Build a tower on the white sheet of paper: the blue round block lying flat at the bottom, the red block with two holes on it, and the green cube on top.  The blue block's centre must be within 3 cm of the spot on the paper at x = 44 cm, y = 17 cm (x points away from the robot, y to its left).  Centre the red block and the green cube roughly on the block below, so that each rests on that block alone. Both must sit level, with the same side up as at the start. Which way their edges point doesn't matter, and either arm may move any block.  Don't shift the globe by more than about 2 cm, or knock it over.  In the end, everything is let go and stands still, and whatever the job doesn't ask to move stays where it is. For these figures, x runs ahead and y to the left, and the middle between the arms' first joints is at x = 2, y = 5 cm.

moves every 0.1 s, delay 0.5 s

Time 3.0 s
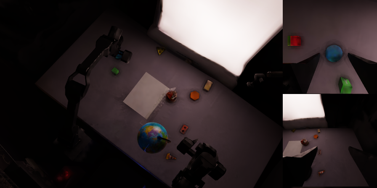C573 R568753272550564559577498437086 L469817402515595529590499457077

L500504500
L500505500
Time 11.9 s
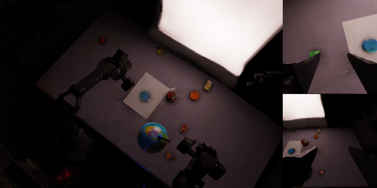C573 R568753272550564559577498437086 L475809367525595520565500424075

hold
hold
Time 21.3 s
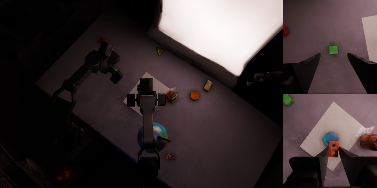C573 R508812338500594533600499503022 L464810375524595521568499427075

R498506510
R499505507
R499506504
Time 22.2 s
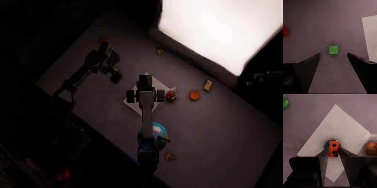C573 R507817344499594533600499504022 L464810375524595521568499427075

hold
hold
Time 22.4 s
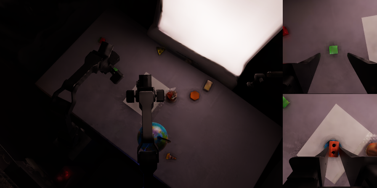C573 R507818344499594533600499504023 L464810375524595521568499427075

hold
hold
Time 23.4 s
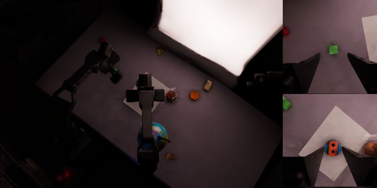C573 R507815344499594533600499504050 L464810375524595521568499427075

R500486493
R500492494
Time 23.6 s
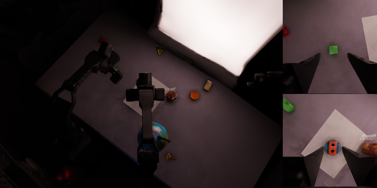C573 R507813344499594534600499504050 L464810375524595521568499427075

R501491494
R500490493
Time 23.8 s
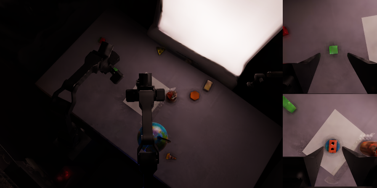C573 R507810343499594533600499504050 L464810375524595521568499427075

R500487493
R500487492
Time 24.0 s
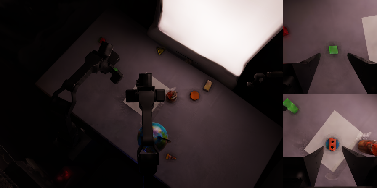C573 R507808341499594533600499504050 L464810375524595521568499427075

R500487492
R500491495
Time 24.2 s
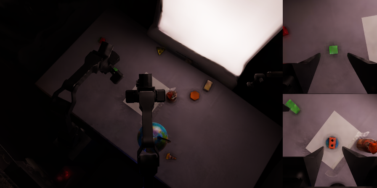C573 R507806340499594533600499504050 L464810375524595521568499427075

R500497498
hold
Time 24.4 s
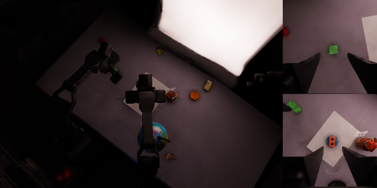C573 R507803339499594533600499504050 L464810375524595521568499427075

hold
hold
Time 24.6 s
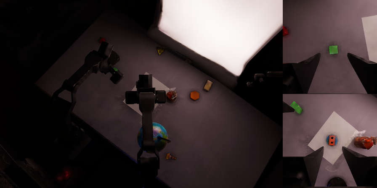C573 R507801338499594533600499504050 L464810375524595521568499427075

hold
hold
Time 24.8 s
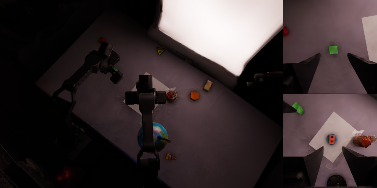C573 R507799337499594533600499504050 L464810375524595521568499427075

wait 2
R502493498502500500500
R507475493505501500500
R514452486509503500500
R519434477513505500500
R521426467516505500500
R521426460517505499500
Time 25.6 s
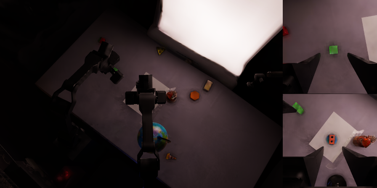C573 R507799337499594534600499504050 L464810375524595521568499427075

R519433456516505499500
R516444456514505499500
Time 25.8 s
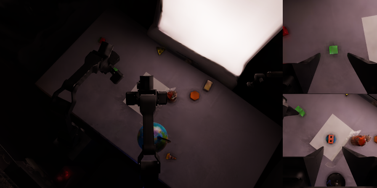C573 R509793335500593538600499502050 L464810375524595521568499427075

R511459463511504499500
R506475477507502500500
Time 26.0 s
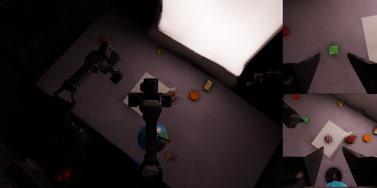C573 R513778330501588547600499499050 L464810375524595521568499427075

R502491490
R501499498
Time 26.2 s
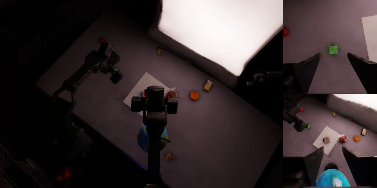C573 R517763322503582557600499495050 L464810375524595521568499427075

hold
hold
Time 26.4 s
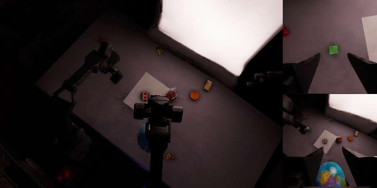C573 R520752314506576564600499492050 L464810375524595521568499427075

hold
hold
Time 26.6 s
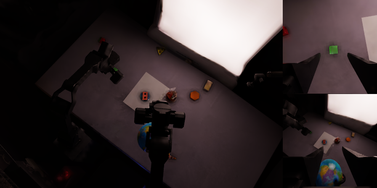C573 R521748310507573568600499491050 L464810375524595521568499427075

L501504501500499500479
L503507501500497500479
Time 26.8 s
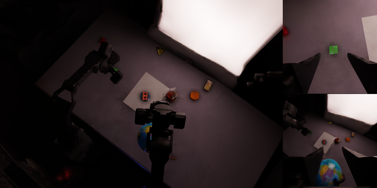C573 R521748310507573568600499491050 L464810375524595521568499427075

L502509502500497500490
L502507501501497500510
L501506501
L502506501500498500500
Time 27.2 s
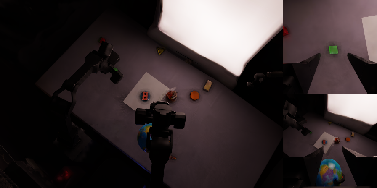C573 R521748310507573568600499491050 L464810375524595521568499427069

L501505502
L501506501500498500500
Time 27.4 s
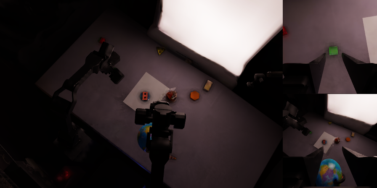C573 R521748310507573568600499491050 L465812375524595522570499428050

L501505501
L501505500500498500500
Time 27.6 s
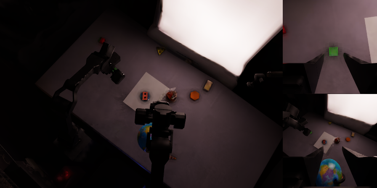C573 R521748310507573568600499491050 L465813375523594523571499430053

L500504501
L500505501500498500500
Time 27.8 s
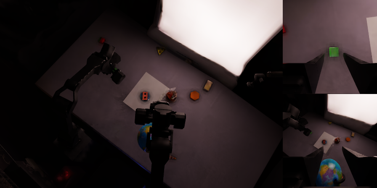C573 R521748310507573568600499491050 L465814376523594523572500431052

L502504501500498500500
L502505500
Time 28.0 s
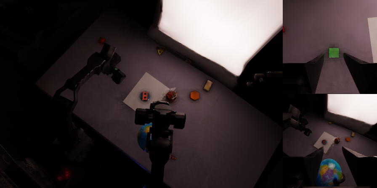C573 R521748310507573568600499491050 L465815376523594524573499431052

L501504501500498500500
L501505501
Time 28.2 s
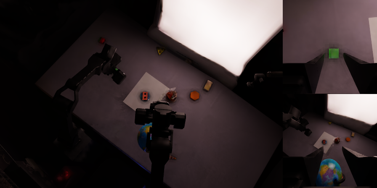C573 R521748310507573568600499491050 L466816376523594524573500432052

L501504501
L501503500
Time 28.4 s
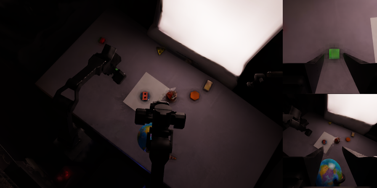C573 R521748310507573568600499491050 L466817376522594524574500433052

hold
hold
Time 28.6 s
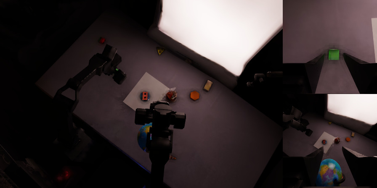C573 R521748310507573568600499491050 L466817376522594525575500434052

hold
hold
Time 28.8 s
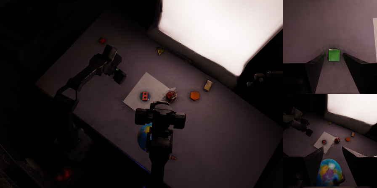C573 R521748310507573568600499491050 L466818377522594525576500435052

L499501500500500500460
L500500500500500500460
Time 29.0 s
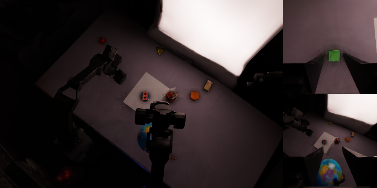C573 R521748310507573568600499491050 L466819377522594525576500435052

L500500500500500500461
L500500501500500500478
L500500500500500500479
L501500500500500500479
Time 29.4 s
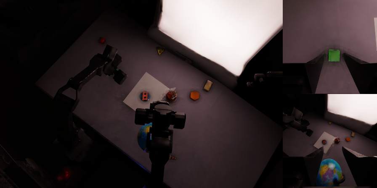C573 R521748310507573568600500491050 L466819377522594525576500435046

L500494499
L500487500
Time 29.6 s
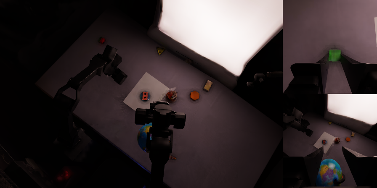C573 R521748310507573568600500491050 L466819376522594525576500435023

L500484500
L499485498
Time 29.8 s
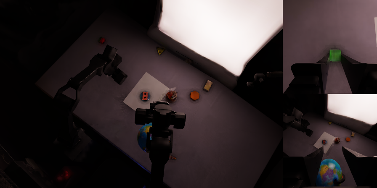C573 R521748310507573568600500491050 L466819377522594525576500435023

L497486495
L496487493
L496487493
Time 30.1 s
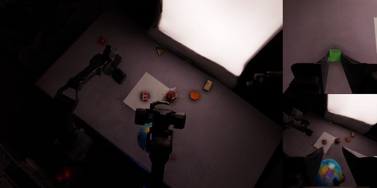C573 R521748310507573568600500491050 L466818376522594525576500435023

L496487493
L496486493
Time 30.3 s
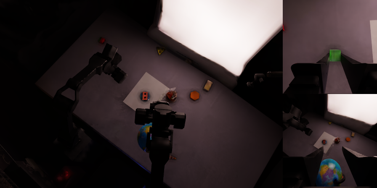C573 R521748310507573568600500491050 L466815376522594525576500435023

L497490495
L499496498
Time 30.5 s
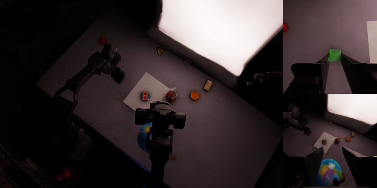C573 R521748310507573568600500491050 L466812375522594525576500435023

L500499499
hold
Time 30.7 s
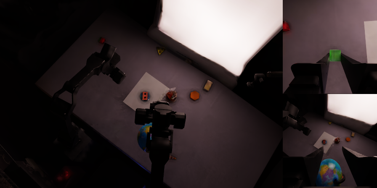C573 R521748310507573568600500491050 L465810374522594525576500435023

hold
hold
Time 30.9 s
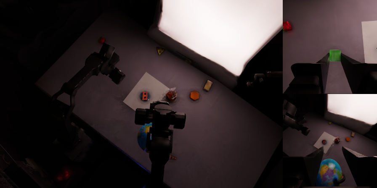C573 R521748310507573568600500491050 L464807373522594525576500435023

hold
L507500497500502500490
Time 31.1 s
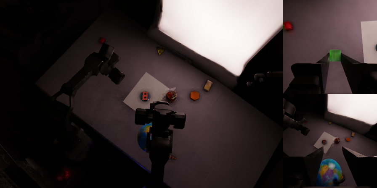C573 R521748310507573568600500491050 L464807372522594525576500435023

L523500488500505500490
L544502474500509500490
L559502461500511500490
L565502450500513500490
L562502444500514500490
L555501444500513499490
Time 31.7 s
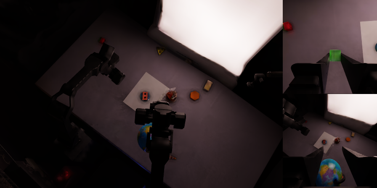C573 R521748310507573568600500491050 L466806371522594525575500434023

L541501453500510499490
L525501469500506500490
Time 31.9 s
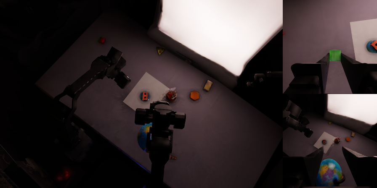C573 R521748310507573568600500491050 L475807365524594523570500428023

L510501487
L502500498
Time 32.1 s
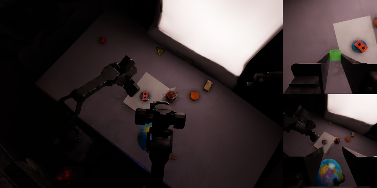C573 R521748310507573568600500491050 L488807355526594521563500422023

hold
hold
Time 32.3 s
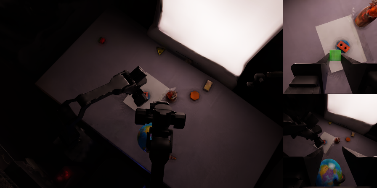C573 R521748310507573567600500491050 L498807344528594519556500417023

hold
hold
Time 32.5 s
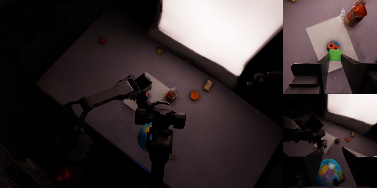C573 R521748310507573567600500491050 L502807339528594518553500415023

hold
hold
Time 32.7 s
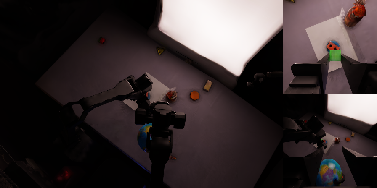C573 R521748310507573567600500491050 L502807339528594518553500415023

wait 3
L504504503
L508508505
L510509506
L510509506
L506505504
L503505503
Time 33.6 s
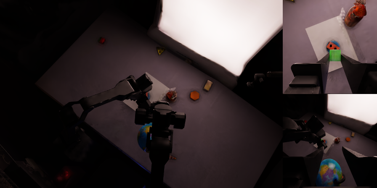C573 R521748310507573567600500491050 L502808339528594518553500415023

L502506501
L501505501
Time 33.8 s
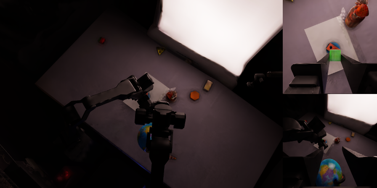C573 R521748310507573568600500491050 L504810340528594518553500415023

L500503500
L500502500500500500530
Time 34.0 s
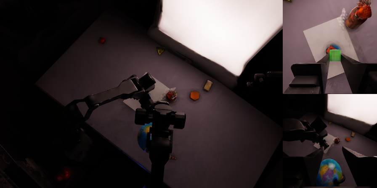C573 R521748310507573568600500491050 L506811341528594518553500415023

L500501500499500500530
L499501500499500500528
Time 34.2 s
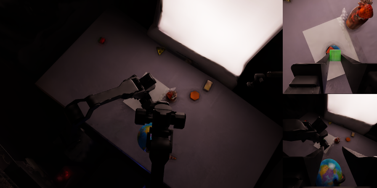C573 R521748310507573568600500491050 L506812341528594518553500415023

L500500500500500500507
hold
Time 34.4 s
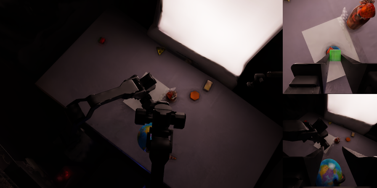C573 R521748310507573568600500491050 L507813342528594518553500415023

hold
hold
